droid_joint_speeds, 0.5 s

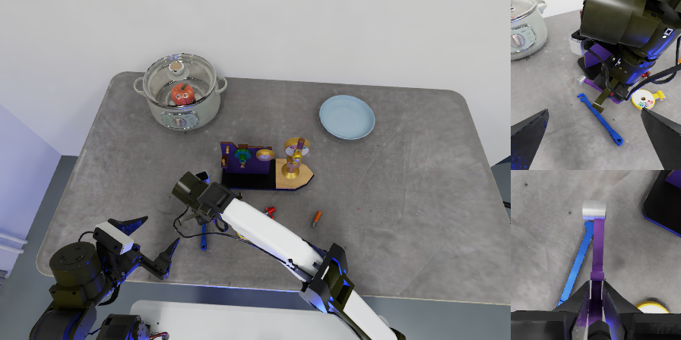R joints 59 142 137 -69 9 30, 310 147 77, 24 15 -96, 45 -89 -3, 11. L joints 0 29 38 -42 24 16, 215 232 212, 76 -40 -52, -47 -88 -1, 88. Camera 67 23 820, 46 1 -89, 5 -100 1

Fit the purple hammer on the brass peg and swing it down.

[-0.03, -0.22, -0.38, 0.25, -0.01, -0.09, 1.00, 0.00, 0.00, 0.00, 0.00, 0.00, 0.00, 0.00]
